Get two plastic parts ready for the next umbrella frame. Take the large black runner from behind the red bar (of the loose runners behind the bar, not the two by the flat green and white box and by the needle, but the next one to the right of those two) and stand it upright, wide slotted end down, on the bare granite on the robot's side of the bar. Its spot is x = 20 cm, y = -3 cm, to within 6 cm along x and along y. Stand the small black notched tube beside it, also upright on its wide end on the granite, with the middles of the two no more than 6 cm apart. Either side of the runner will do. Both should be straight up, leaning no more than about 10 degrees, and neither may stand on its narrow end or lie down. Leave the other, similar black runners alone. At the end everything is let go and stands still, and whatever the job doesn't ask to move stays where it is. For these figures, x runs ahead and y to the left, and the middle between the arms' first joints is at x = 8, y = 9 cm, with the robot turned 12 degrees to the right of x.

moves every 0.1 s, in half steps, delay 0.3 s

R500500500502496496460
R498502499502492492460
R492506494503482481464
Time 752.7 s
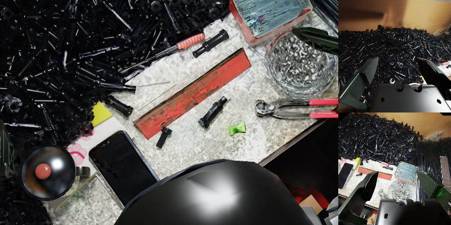C580 R550631310436559549565507576082e585625255 L436634271482531593598496520082e466644205

R487508491503474472483
R473516482500464462494e524448515
R463522476496458455500e522438527
R444534464493450453500
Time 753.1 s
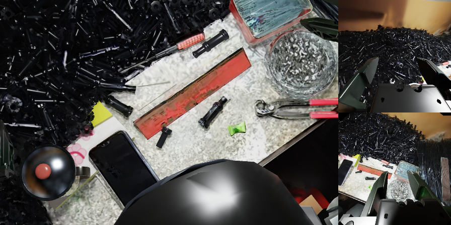C580 R550631309437563546560502580037e586623256 L436634271482531593598496520082e466644205

R435542460492448455500
R433548452493446458500
R436554446490446459500
R435560439489448465500
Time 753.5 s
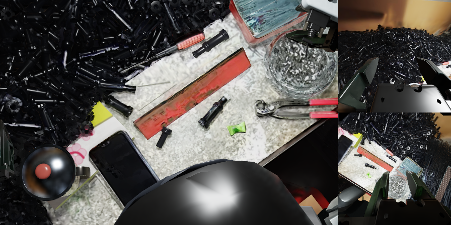C580 R543635305447580530537490592035e588614261 L436634271482531593598496520082e466644205

R436564437489448469500
R436568433491450475500
R436566433492450476500
R437562435499448477500
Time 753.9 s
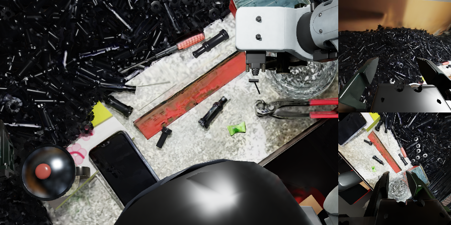C580 R530642297459590512502488599035e582608273 L436634271482531593598496520082e466644205

R437560438504448475500
R444560444509446469500
R446558452515446467500e375492536
R457554462524448463500
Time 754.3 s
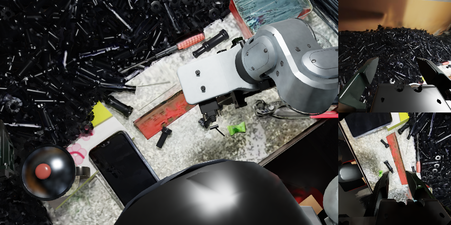C580 R517652286469595498468492594035e569609282 L436634271482531593598496520082e466644205

R463554463527448457500
R472548472530454459500
R476542485535460462500
R481534497534470468500
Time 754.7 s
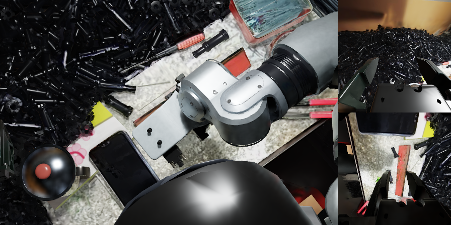C580 R506661276487599499436493576035e547609288 L436634271482531593598496520082e466644205

R482528500532474474500
R490524506524482479500
R490522506518484482500
R493514510510488489500
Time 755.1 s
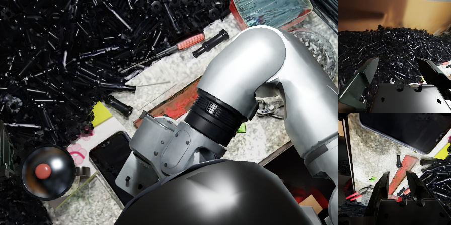C580 R501668271507599516417497556035e526608283 L436634271482531593598496520082e466644205

R492508507507490495500
R494502508505494498500
R491498504
R491494504
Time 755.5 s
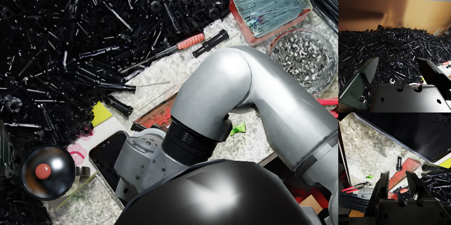C580 R500672271515596525412501548035e519608278 L436634271482531593598496520082e466644205

R489494503
R491494504
R491494504
R494496503
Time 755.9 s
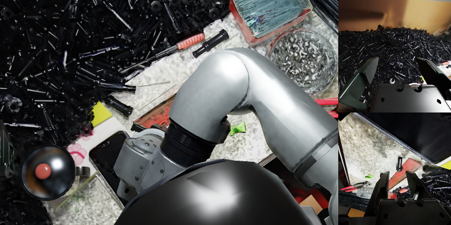C580 R500673271516595526412502547035e518608278 L436634271482531593598496520082e466644205

R495498502
hold
hold
hold
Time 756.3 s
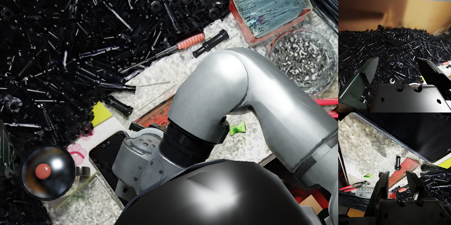C580 R500673272515595527412501547035e518608278 L436634271482531593598496520082e466644205

hold
R500504500500500500490
R501510498500500500490
R501514498500500500494
R502518496
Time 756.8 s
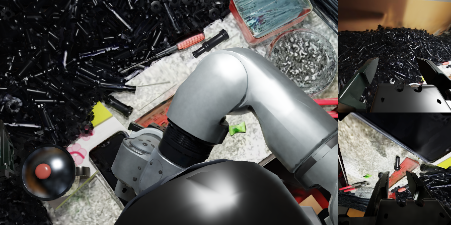C580 R499672272515595527411501546033e518608277 L436634271482531593598496520082e466644205

R501518498
R504516497
R504516497
R502516496
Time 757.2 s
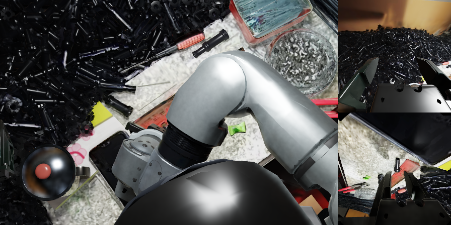C580 R499674271515595528411501546026e518609277 L436634271482531593598496520082e466644205

R501518498
R501518498
R502518496
R502516496
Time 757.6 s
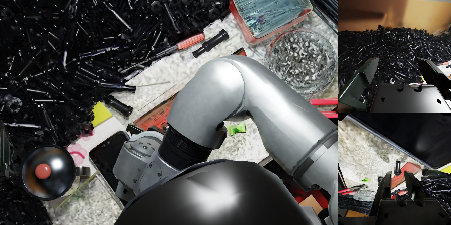C580 R499677271515595528411501546026e518611276 L436634271482531593598496520082e466644205

R503516499
R503516499
R502518496
R502518496
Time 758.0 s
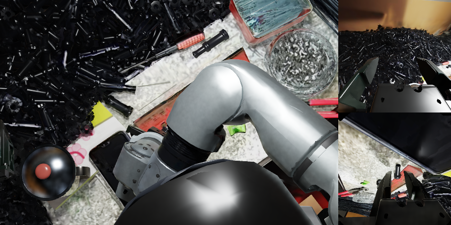C580 R499679271515595528411500546026e518613275 L436634271482531593598496520082e466644205

R504518497
R504516497
R504510497e496498498
R500500500
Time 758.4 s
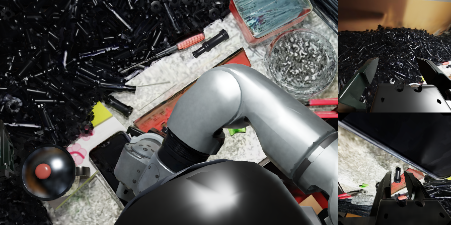C580 R499682271515595528411500546026e518614275 L436634271482531593598496520082e466644205

R500500500500500500500
hold
hold
R504502500
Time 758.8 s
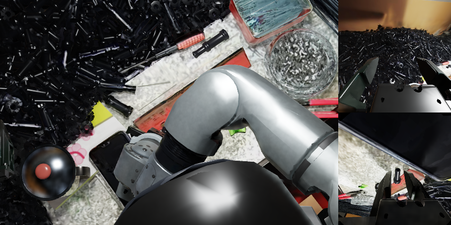C580 R498682271515595528411500546025e517614274 L436634271482531593598496520082e466644205

R503502499
R503502499500502500475
R503502499500502500475
R501502498500500500488
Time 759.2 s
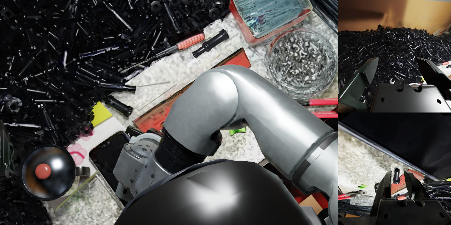C580 R498682271515595528411500546025e517614274 L436634271482531593598496520082e466644205

R501502498498500499491
R501502498498500499491
R502500496498500499491
R503490499
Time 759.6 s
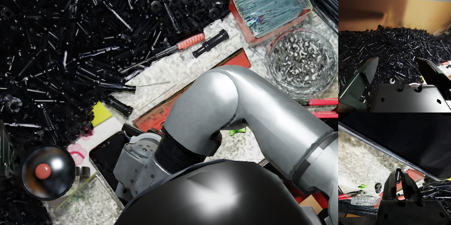C580 R498682271515595529412500547010e517614274 L436634271482531593598496520082e466644205

R504480497
R502474496488502510491
R500470496480508521491
R502472492469514534491
R499476481463516541491
R498478478460520551491
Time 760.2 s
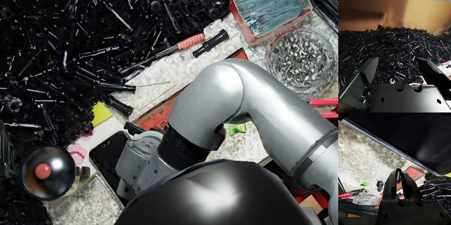C580 R500680272514596525413500549010e520613277 L436634271482531593598496520082e466644205

R491476475461520558491
R490474477464524565491
R487470477469526568491
R489470478472530567491
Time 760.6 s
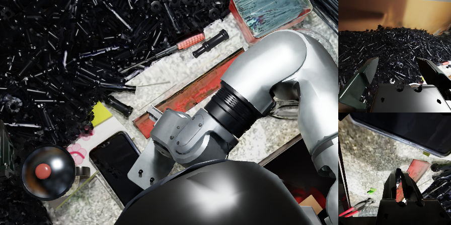C580 R504678270494600503422494563010e538615284 L436634271482531593598496520082e466644205

R488466480477530567491
R489466483478532565491
R489466483478534563491
R490468484478534560491
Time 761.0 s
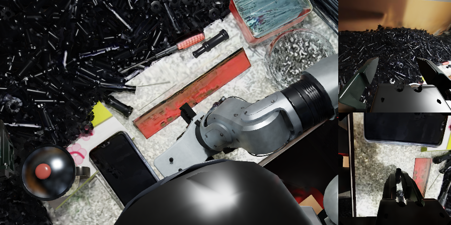C580 R507677266460591488441485580010e563619281 L436634271482531593598496520082e466644205

R496474487477536558491
R499476488475536557491
R504478488475538557491
R506482492477536553492
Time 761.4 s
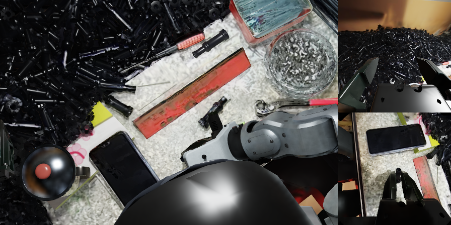C580 R508675262430571489467482593010e579618270 L436634271482531593598496520082e466644205

R507484490479534550491
R506490492482530543491
R508496493485526537492
R505502494491516527492
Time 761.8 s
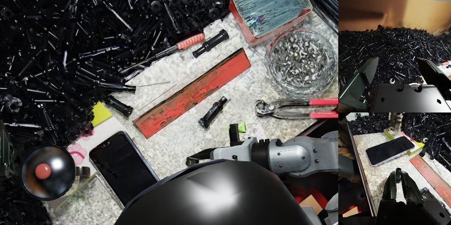C580 R510674260411545499495491599010e585621261 L436634271482531593598496520082e466644205

R506506492493510519492
R506508492496504512492e492518476
R504508488496500507492e493516478
R503504490
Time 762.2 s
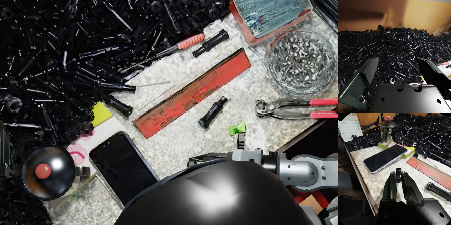C580 R510674260404527511511499599010e584627254 L436634271482531593598496520082e466644205

R502500492
R501498489
R501498489
R501498489
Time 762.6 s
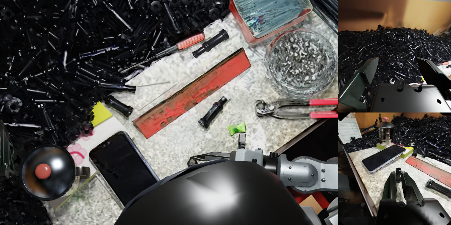C580 R510675261404523513513500599010e582629251 L436634271482531593598496520082e466644205

R501498489
R501498489
R500500491
R498498495
hold
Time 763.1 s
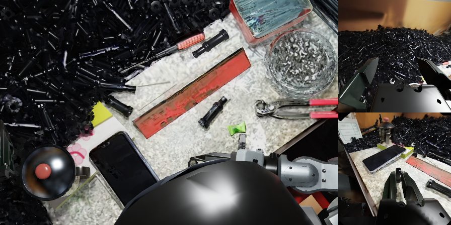C580 R511675260404523512512500599010e582629251 L436634271482531593598496520082e466644205

hold
hold
hold
R500506500
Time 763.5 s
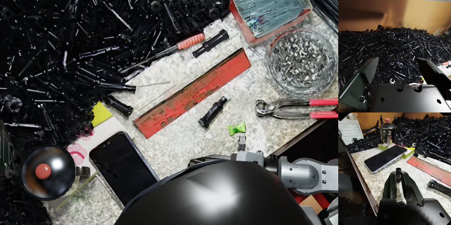C580 R510675260403523511512501599010e582629251 L436634271482531593598496520082e466644205

R500510500
R502512501
R502510501
R500508500
R500510500
R500512500
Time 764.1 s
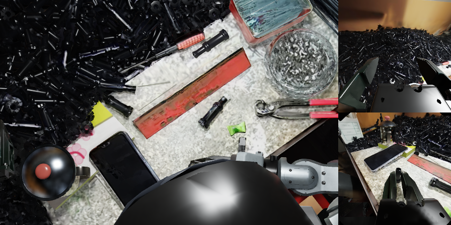C580 R511676259403523511512501599010e582630251 L436634271482531593598496520082e466644205

R502514501
R502516501
R500500500500500500492
hold
